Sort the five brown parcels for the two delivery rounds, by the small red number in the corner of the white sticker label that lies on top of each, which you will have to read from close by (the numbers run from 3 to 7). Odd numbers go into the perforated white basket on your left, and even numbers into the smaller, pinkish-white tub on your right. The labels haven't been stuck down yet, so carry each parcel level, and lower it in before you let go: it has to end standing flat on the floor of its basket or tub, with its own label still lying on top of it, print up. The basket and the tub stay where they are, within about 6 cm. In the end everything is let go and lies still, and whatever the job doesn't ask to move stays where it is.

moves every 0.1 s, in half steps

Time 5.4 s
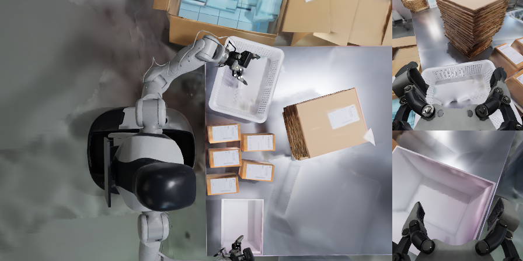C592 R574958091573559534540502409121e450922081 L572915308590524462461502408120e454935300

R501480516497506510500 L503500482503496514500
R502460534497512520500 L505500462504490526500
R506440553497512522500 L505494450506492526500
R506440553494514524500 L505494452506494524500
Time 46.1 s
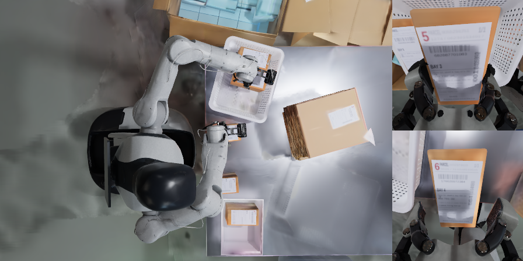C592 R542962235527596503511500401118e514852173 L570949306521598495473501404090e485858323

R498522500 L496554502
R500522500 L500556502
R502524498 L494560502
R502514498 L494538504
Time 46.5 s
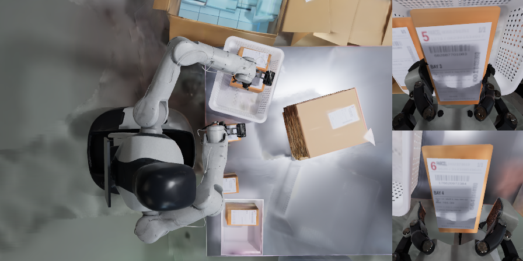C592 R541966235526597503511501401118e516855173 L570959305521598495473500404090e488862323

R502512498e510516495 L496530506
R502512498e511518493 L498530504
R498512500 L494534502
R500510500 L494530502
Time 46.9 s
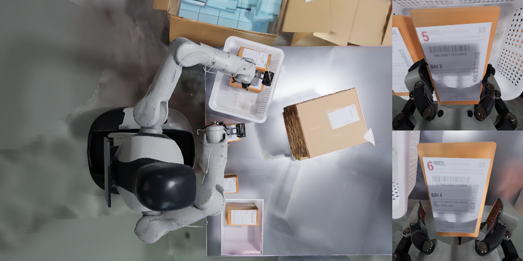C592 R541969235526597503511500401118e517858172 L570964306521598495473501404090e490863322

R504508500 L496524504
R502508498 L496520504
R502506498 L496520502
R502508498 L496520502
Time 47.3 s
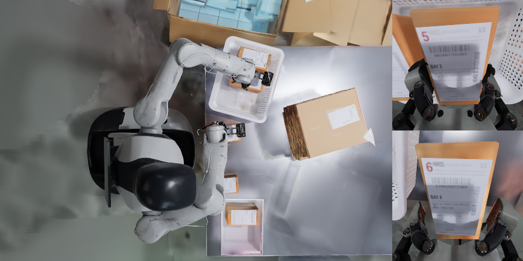C592 R541970235526596503511501401118e518859173 L570967306521598495474501404090e491864322

R502508498 L496520502
R502504498 L496514502
Re506508494 L496508502e498510504
Re506508494 L498504502e496510504
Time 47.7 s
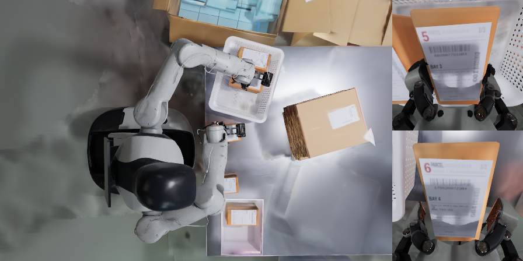C592 R541971235526596503511500401118e518860172 L570969306521598495473501404090e491865322

L498504504
L498504504
L496504504
L498504502
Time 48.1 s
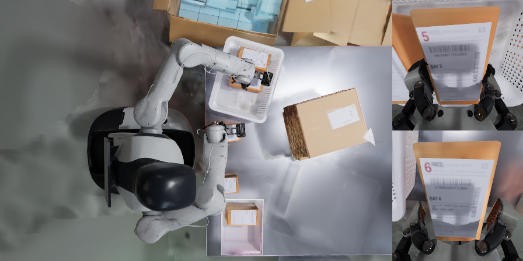C592 R541971235526596503511500401118e518860172 L569969306521598495474501404090e491865322

hold
hold
hold
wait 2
R500502500500500500460 L500500500500502500514
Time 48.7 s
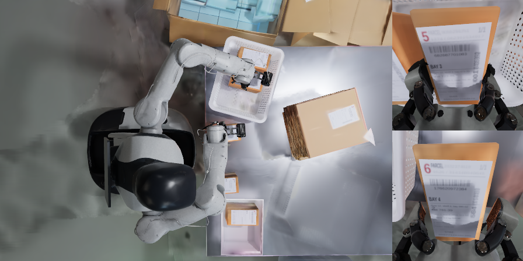C592 R542971235526596503511500401118e518860172 L569969306521598495474501403090e491866322

R498502500500500500460 L500500502500502500508
R500500500500500500460 L500500500500500500506
R500502500500500500460 L496502500
R500502500500500500460 L496502500
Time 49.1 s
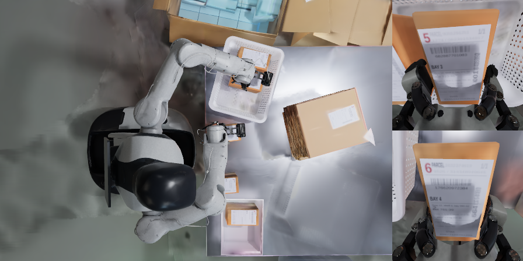C592 R541970235526596503511500401091e518860172 L570969306521598495474501404098e491866322

R500502500500500500460
R500502500500500500460
R500474498 L498474500
R500446496 L498448500
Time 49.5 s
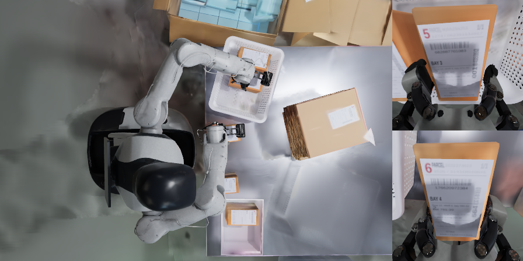C592 R540968234525597502511500401091e518858171 L569966306520598495473500404098e490865322

R509410485 L503416488
R514392471 L500398476500498498500
R517404459 L502424466
R517424457 L500462464498498496500e488502505
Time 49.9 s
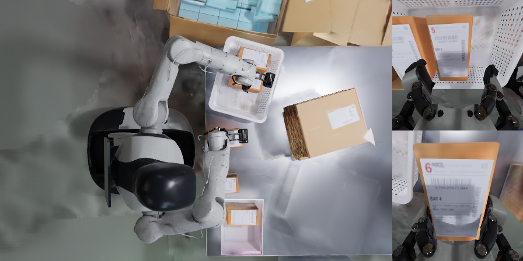C592 R542951228525597503511500401091e516845162 L568951302521598496475501403098e485861324

R513436455e466430466 L492484465e494508506
R510456473e462442491 L494492476498498500500
R516454469500502496490 L494498474
R515448459 L492502469500496500500
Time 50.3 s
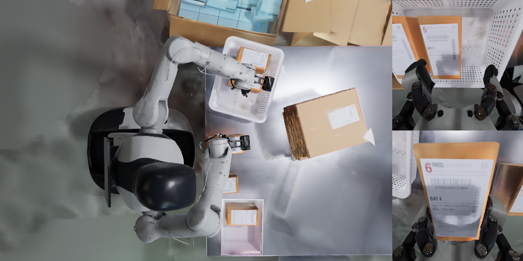C592 R543942220525597503511500401091e511835157 L567950296521598495477500403098e484862325

R517438453500504496490e460444467 L491500461
R514456473e456452493 L496500472
R514460469 L494500464500498500500
R513456459 L491500451
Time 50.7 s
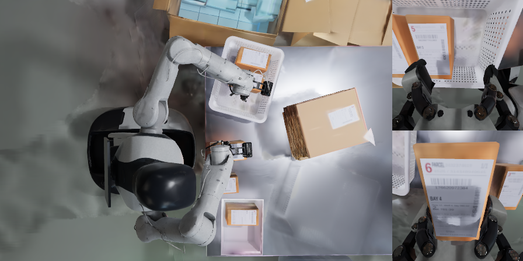C592 R544934213525597503510500400091e505827152 L566950290521598496479501402098e486861324

R518452445 L485502433500498500500
R520458439e454458469 L483504427500496500500
R515470453500504498490e453462489 L486504441e517510493
R518476447 L486502443500498502500e519512493
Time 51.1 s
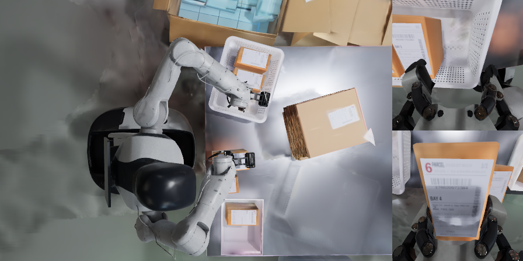C592 R547928203526597502509500400091e499821146 L563950277521598497482501402098e489861322

R516482439 L484504435498494502500
R514486445 L486504439
R516490447 L486504441500498500500
R516494439502502498490e480488469 L484504435
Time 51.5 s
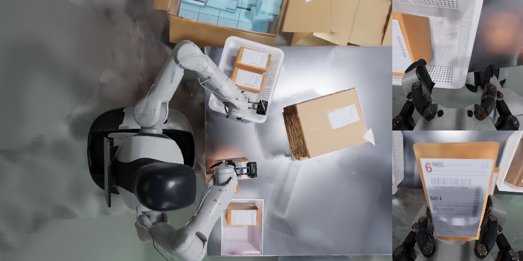C592 R549926191526597502509500400091e496819138 L560950266521598497486500401098e494861319

R517496427e479488462 L481504425500498500500
R513494451 L487504449
R513494453 L488504447500498500500
R514494443500502498490 L486504437
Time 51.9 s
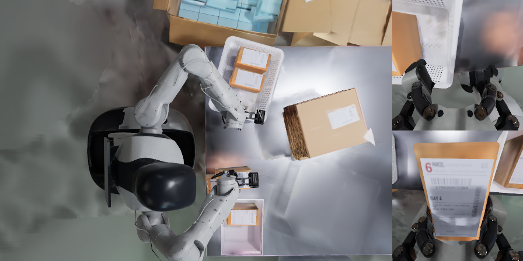C592 R550926182526597503508500400091e494818133 L558951256522598498489501401098e499861316

R517494425 L479504422500498502500
R511494453 L485502449
R513494453502504500490e493506457 L487502449500498500500
R514494443e492508447 L486504437500494500500
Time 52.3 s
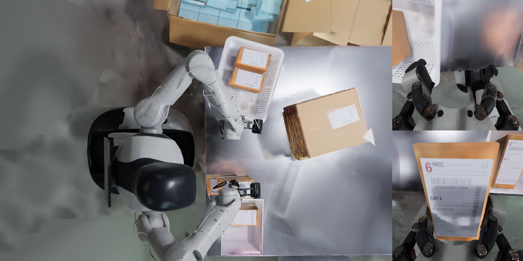C592 R553926168526597502506500400091e491818124 L555951243521598499492501400098e506862309

R517496427 L479504422
R511496453 L487504449
R513494453 L495498458502498496500
R514494443500502498490 L488502441500494498500e531442426
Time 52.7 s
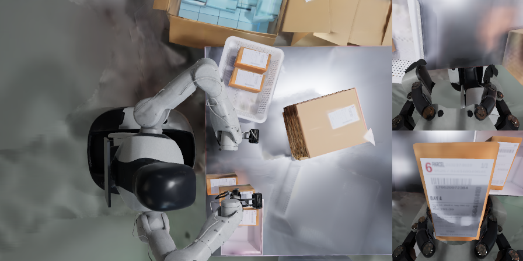C592 R555926157525597502506500400091e489819117 L551952230520598498495499400098e513857299

R517496427 L491498433504498496500
R513494453e488510463 L497498458
R513494453e489512461 L493500453502498498500
R516494443502502498490 L490502439500494500500e519474429
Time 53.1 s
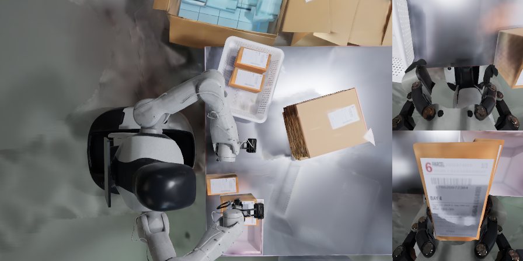C592 R557927146525597501505500400091e487821110 L549952219521598500498500400098e518851286

R519494427 L487500429500496500500
R515492451 L497498454
R515494453 L491500449500498498500e510486445
R516494443500502498490 L486504439500496500500e509486428
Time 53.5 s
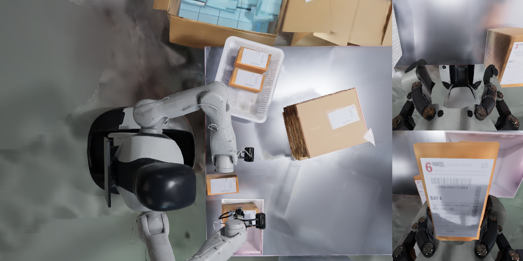C592 R558927137525597501505500400091e485822106 L547952209520598500501500400098e520848276

R519494425500506496490e483516461 L487502427500498498500
R515492451e486514469 L495500450
R513494453 L489502449500496500500e498486438
R516496443 L486502439502494500500e493480421
